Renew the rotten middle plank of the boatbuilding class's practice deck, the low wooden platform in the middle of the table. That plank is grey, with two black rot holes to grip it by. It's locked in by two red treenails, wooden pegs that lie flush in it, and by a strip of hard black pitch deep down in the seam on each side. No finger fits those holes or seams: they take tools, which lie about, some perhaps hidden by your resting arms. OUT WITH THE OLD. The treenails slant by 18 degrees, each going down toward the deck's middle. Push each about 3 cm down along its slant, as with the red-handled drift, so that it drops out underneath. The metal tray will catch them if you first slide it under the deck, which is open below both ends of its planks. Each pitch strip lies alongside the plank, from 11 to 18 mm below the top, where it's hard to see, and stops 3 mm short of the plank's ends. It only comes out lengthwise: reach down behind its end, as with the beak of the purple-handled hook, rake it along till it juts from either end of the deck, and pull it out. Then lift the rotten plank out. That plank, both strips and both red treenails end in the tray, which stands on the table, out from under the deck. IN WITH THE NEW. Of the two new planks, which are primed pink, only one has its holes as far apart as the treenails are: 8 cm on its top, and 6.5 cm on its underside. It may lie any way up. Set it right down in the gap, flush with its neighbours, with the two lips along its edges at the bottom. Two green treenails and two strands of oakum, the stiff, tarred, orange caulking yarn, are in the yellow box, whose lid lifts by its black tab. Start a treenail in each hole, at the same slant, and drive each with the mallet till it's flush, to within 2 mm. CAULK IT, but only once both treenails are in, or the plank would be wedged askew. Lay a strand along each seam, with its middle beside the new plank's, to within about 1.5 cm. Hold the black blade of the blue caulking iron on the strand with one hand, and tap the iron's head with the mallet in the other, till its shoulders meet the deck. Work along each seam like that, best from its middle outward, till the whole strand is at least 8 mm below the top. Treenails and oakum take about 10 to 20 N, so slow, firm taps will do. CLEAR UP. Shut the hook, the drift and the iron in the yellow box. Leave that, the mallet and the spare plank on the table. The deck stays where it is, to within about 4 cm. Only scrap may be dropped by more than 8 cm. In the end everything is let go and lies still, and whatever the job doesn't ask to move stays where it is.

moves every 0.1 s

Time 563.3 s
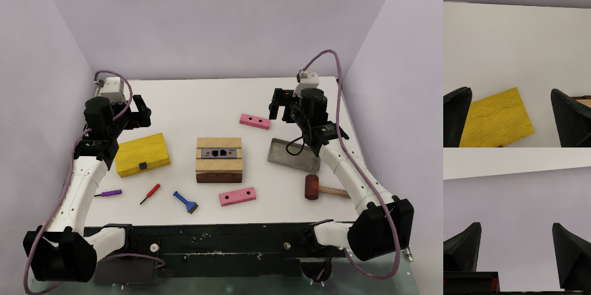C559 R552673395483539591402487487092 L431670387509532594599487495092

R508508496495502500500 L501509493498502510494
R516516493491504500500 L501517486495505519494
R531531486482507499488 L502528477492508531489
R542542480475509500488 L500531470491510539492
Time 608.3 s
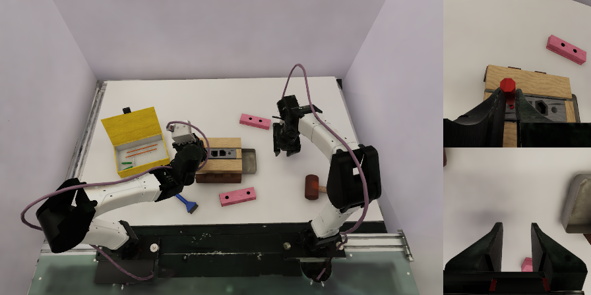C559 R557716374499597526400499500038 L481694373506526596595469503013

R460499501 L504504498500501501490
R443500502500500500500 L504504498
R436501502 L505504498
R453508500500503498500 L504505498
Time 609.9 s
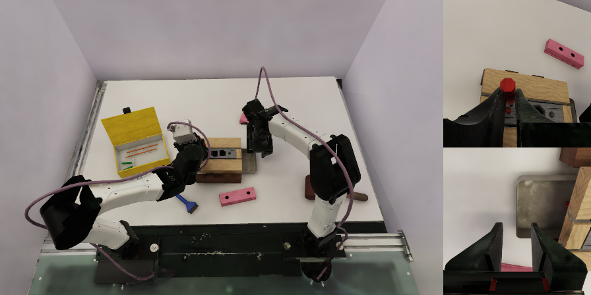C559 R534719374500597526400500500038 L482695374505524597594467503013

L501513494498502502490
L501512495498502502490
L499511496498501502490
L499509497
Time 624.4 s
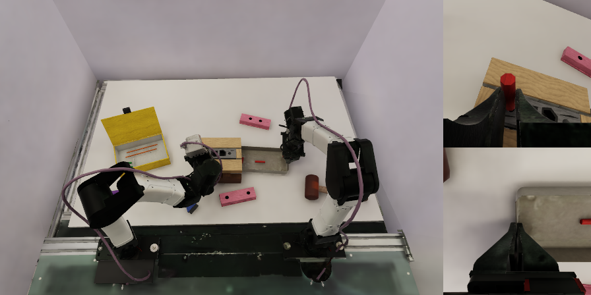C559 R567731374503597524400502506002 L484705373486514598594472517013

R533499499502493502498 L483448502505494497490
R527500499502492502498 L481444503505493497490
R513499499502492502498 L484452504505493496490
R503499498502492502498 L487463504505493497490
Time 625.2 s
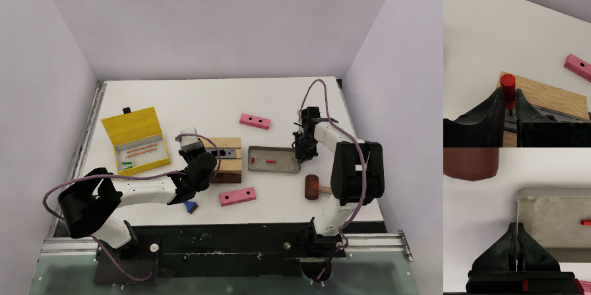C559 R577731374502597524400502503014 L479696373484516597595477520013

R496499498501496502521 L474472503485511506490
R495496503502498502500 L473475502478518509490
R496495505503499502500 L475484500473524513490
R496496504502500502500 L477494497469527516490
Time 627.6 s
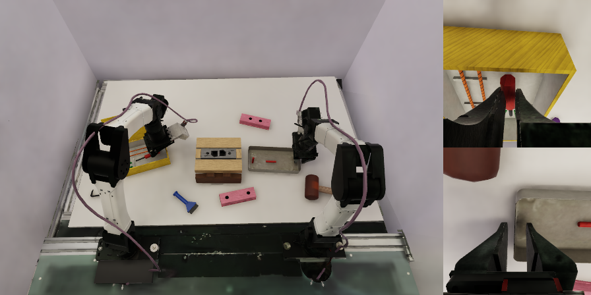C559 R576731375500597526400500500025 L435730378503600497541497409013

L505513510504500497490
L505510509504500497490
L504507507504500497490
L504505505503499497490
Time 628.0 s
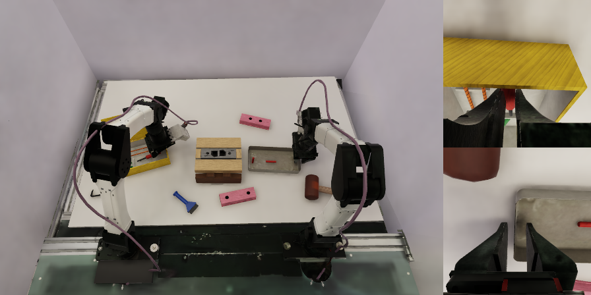C559 R576731375500597526400500500025 L435732380503600499540498408013

L504503504503499497490
L504501505503499497490
L504501505503499497490
L504500504502499497490
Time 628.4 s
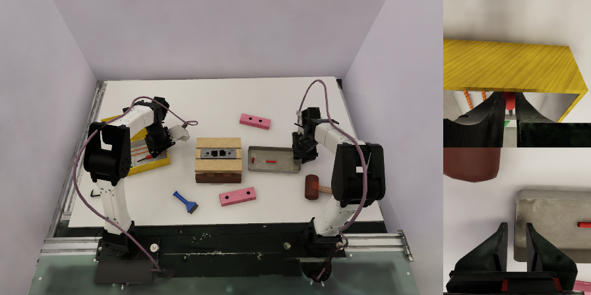C559 R576731374500597526400500500025 L436733380503600500540498408013

L504500503502499497514
L503499502502499498509
L502499502501499499508
L501498501
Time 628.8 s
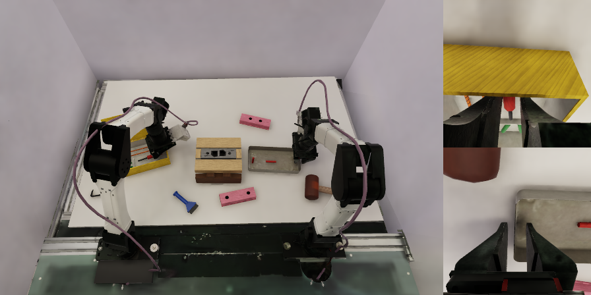C559 R576731374500597526400500500025 L436734380505600500540498408022

L500497501
L500497501
L500497501
L500497501
L500497502
L500497502
L500497502
L500497503
L500498502
L500497502
L500498502
L500498502
L500498502
L500498502
L500498502
L500498502
R498485500 L500485502
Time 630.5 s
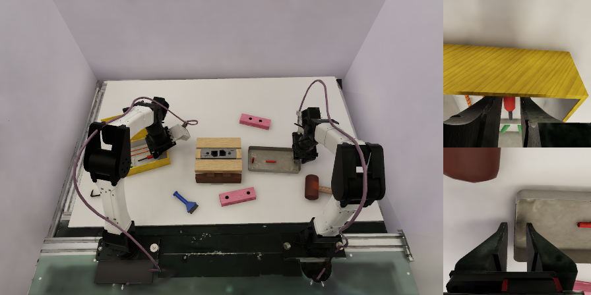C559 R576730374500597526400500500025 L436733381505600501541498409022

R497469500 L500473501
R507460494498511502500 L496460496499501500500
R516458485496522503500 L491453488497502501500
R523466474493534505506 L475459466491505504500
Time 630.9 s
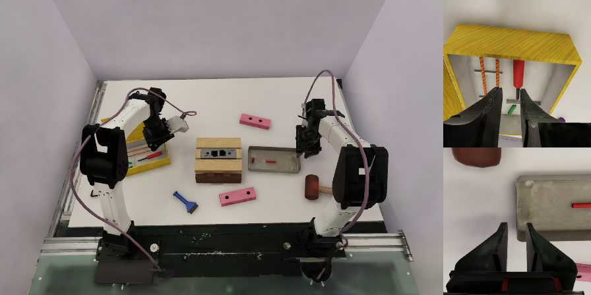C559 R578721375501597525401498510026 L436721383506600505541502409022

R527474467491541506506 L461467448485509506500
R525481465490545506508 L449477433480513509500
R522482465490546506500 L442485425476515511500
R520481467491547505505 L440497421475517513505
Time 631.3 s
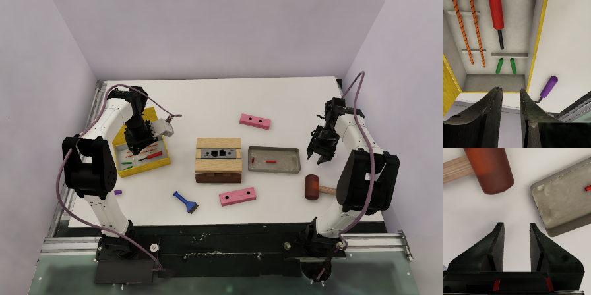C559 R587716367503599514414496550034 L422711369501600496536496407022

R520480468492547504500 L440504422475518513505
R518482467492548503505 L442518426478517514505
R517485466491548503500 L445527433481516514500
R515490466491548502506 L454534444484515513500
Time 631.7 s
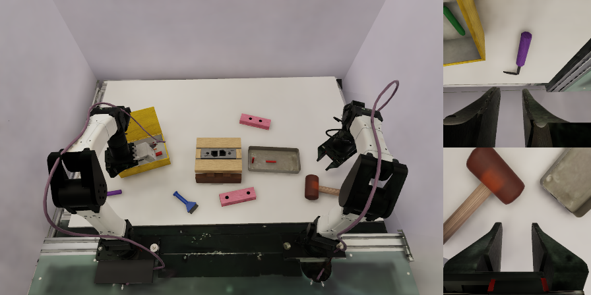C559 R593711360504600506445497584040 L406715347490597479528483406027

R514493466491548502500 L460537458488514512500
R511503466491546502505 L471535474492512510500
R508512464491545502500 L478534483494510508500
R502524463491540503500 L486523491496508506500
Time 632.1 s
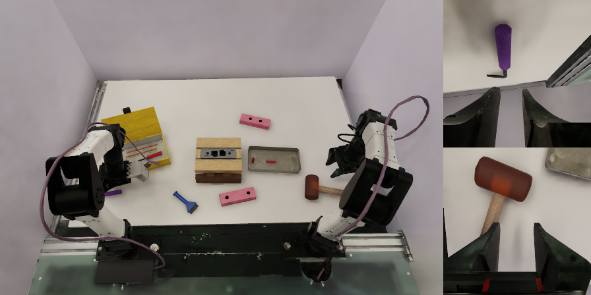C559 R598712352501600498487502599045 L399724339481595475523480405027

R499529466491536502500 L491515494496506504500
R498530475494528501500 L494510493495505503500
R500530484497521499500 L496508490493504502500
R501521492499514499500 L497508487492503502500
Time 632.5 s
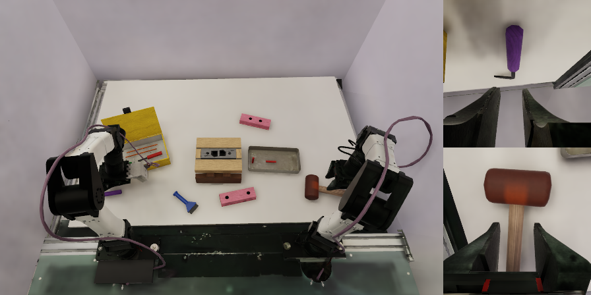C559 R597721345497599490513510599045 L397725341478595479521483404027

R501512496500508498500 L498508486491503501500
R501504499501504498500 L498507487492503501500
R500503497 L499506490493502501500
R499503494 L499503493496501500500
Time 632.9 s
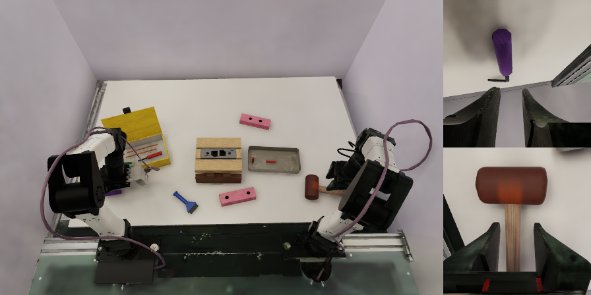C559 R598722346498600492517508598045 L397727339477594474519478404027

R498503493 L500501496
R498502493 L501500497
R499501495 L501499498
R500500498 L501499498
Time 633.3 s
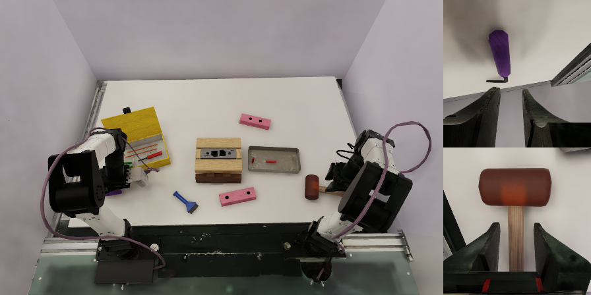C559 R598723344498600492518509598045 L397727338477593473518477404027

R501501498
R501501498
hold
hold
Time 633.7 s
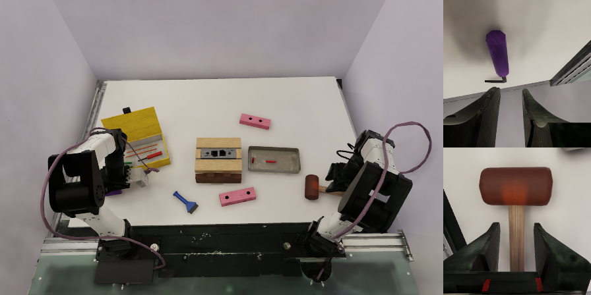C559 R598723344498600491518509598045 L397727338477593472518476405027

hold
hold
L500507501502498494500
L499513502504497488500
L499520502504497486500
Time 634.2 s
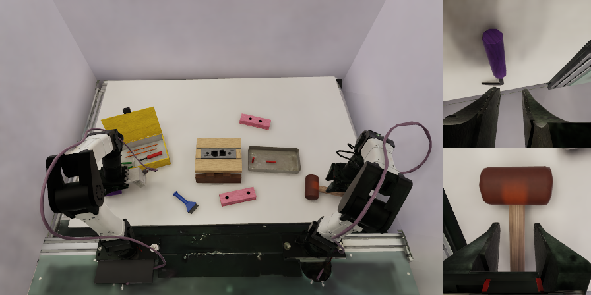C559 R598723344498600491518509598045 L396728336482594472521475405027

L501525506505499487500
L504523509504502491500
L504521510503502494500
L503514510503502496500
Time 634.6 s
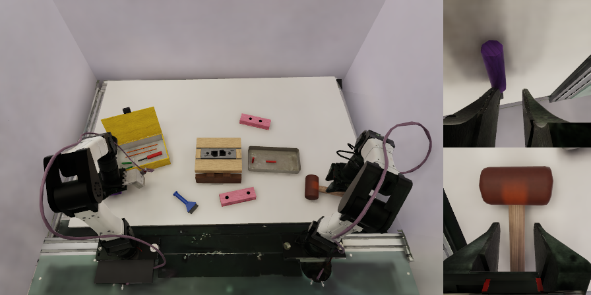C559 R598723344498600491518509598045 L395732336488595472520475405027

L503513510504502497500
L503512510504502497500
L503512510504502497500
L503513509504501497500
L503513510504501497500
L503512509504501497472
L503512510504501497472
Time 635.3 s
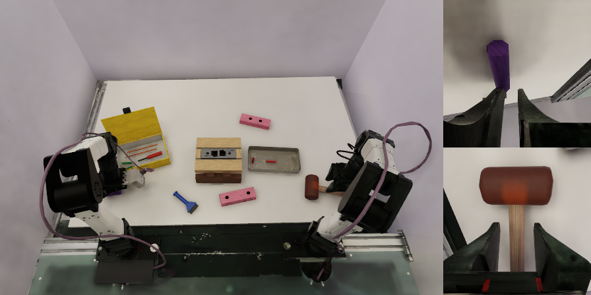C559 R598723344498600491518509598045 L395732337488596474520477405009

L504512507502501496483
L505510502500501496500
L505509502500501496500
L505509502500500496500
L505509502500500496500
L505509502500500496500
L505509502500500496500
L505509502500500496500
L505509502500500496500
L505509502500500496500
L505509502500500496500
L505509502501500496500
L505509502501500496500
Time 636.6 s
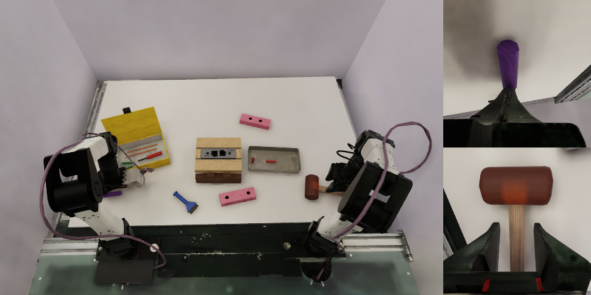C559 R598723344498600491518509598045 L395733337488596475519477404000

L505509502501500496500
L505509502501500496500
L505509502501500496500
L505509502500500496500
L505509502501500496529
L505509502501500496529
L505510503501500496525
L504512508503499497500
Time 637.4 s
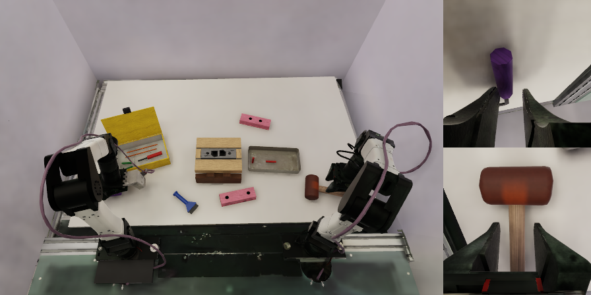C559 R598723344498600491518509598045 L396735336490596473518475405028

L502505507
L500498506
L499498506
L499498506
L499498506
L499488506
L499479506
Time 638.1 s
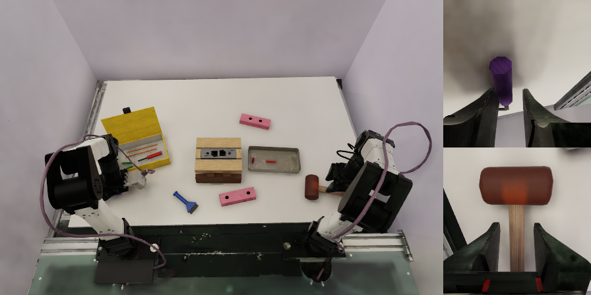C559 R598723344498600491518509598045 L396736336491596473518475405028

L499471506
L499464506
L498467504
L498475501
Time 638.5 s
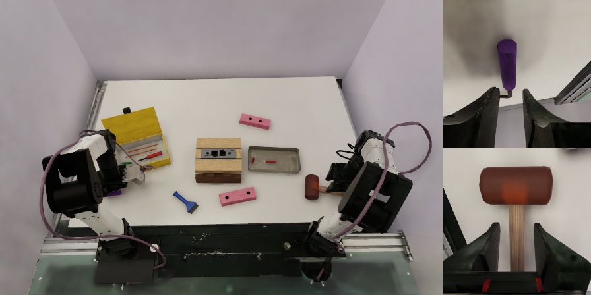C559 R598723344498600491518509598045 L397730338492597476518477404028

L499482498
L498485499
L498486501
L497486502
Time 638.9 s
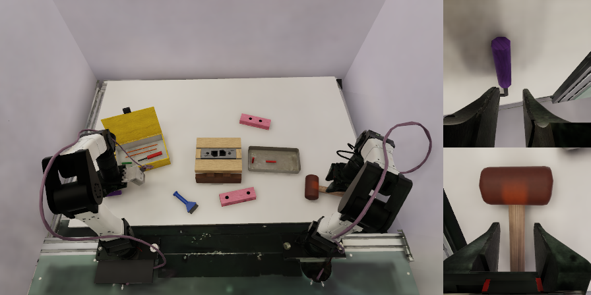C559 R598723344498600491518509598045 L397729338493596474518476405028

L497487502
L498490501
L498494499
L499498498
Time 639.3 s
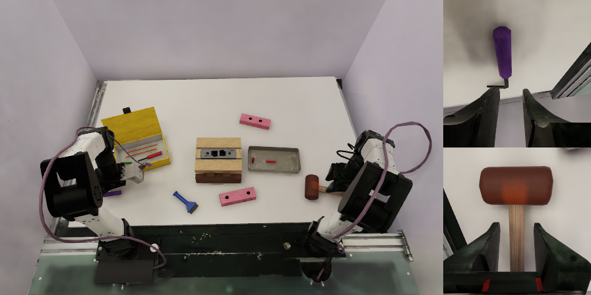C559 R598723344498600491518509598045 L397726338492597475518477404028

L499500500
hold
hold
hold
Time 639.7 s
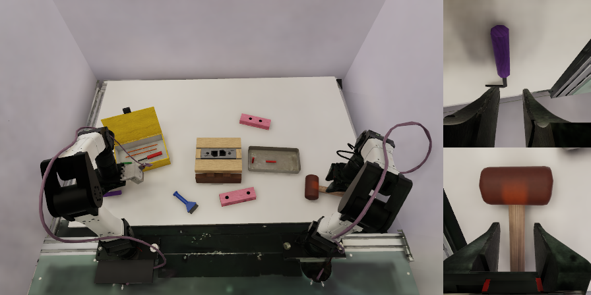C559 R598723344498600491518509598045 L396726338492596475519477405028

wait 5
L500508500501501500500
L500514500501502500500
L500519499
L501524495
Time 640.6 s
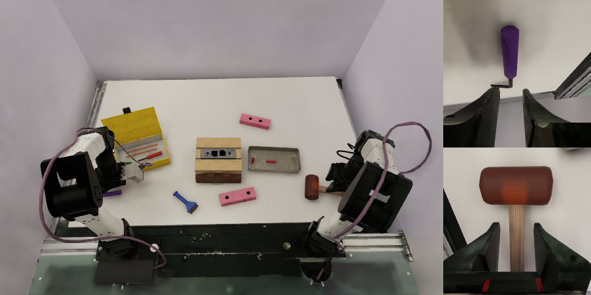C559 R598723344498600491518509598045 L396728339490597478519480404028

L501525493497502499500
L501523494497502499500
L501519495498502499500
L502517494498502499500
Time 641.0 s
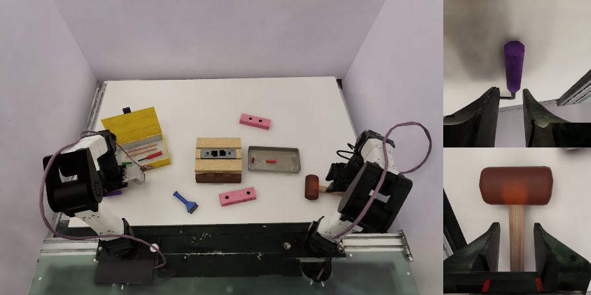C559 R598723344498600491518509598045 L396732340490597478519480404028

L502513493498502499500
L502511492497502499500
L502509491497502499500
L502509491497502499500
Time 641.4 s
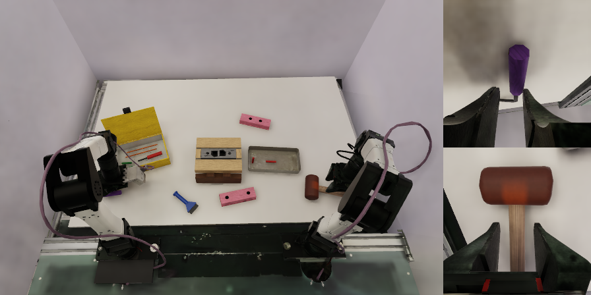C559 R598723344498600491518509598045 L396733340490597479519481404028

L503509490496502498500
L503508490496502498500
L503507492497502498471
L502504495498502499471
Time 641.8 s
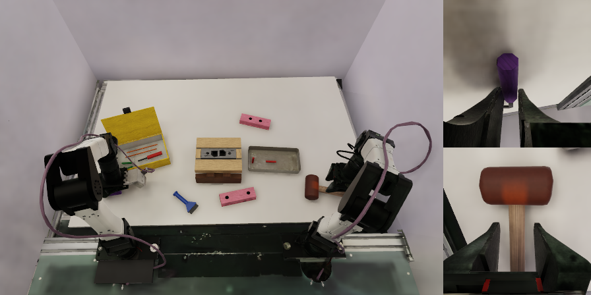C559 R598723344498600491518509598045 L396735338491597476518478404017

L501502498500501499482
L501501500500501500485
L501501499500500500485
L501501500500500500485
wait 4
L500487500
L501473500
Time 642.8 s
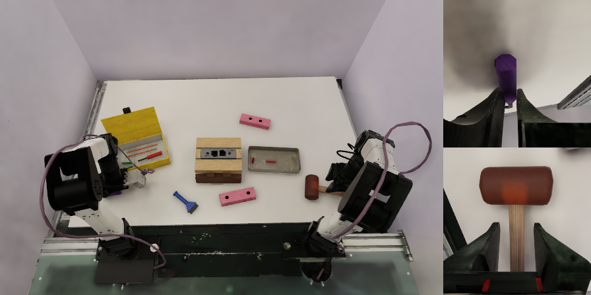C559 R598723344498600491518509598045 L396735337490596475517477404015

L516458504504494495490
L530444510508488490490
L548439518514478483490
L563441517516471478490
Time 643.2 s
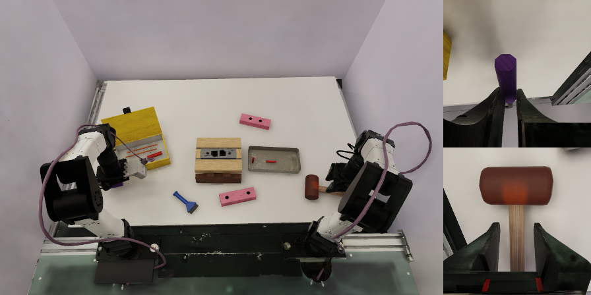C559 R598723344498600491518509598045 L403723342499599484523485404015

L572446513516466473490
L576447512515464471490
L577445515516462470490
L578443519517461469490
